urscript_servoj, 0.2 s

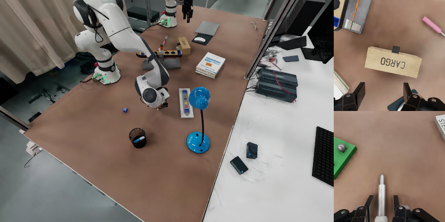R joints -23 30 4 -118 27 125 -148, 493 -604 15, -17 48 -86, 94 33 -1, 35. L joints -13 0 -37 -117 0 117 79, 357 109 282, 0 0 -100, -77 64 0, 64. Camera 856 -1152 849, -28 52 -81, 88 47 -1
servoj([-0.4064, 0.5217, 0.0720, -2.0583, 0.4685, 2.1846, -2.5798]) # right
rq_move(154) # right
servoj([-0.2284, 0.0064, -0.6449, -2.0444, 0.0059, 2.0478, 1.3844]) # left
rq_move(71) # left

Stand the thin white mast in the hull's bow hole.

servoj([-0.4081, 0.5086, 0.0740, -2.0735, 0.4602, 2.1905, -2.5811]) # right
rq_move(155) # right
rq_move(72) # left
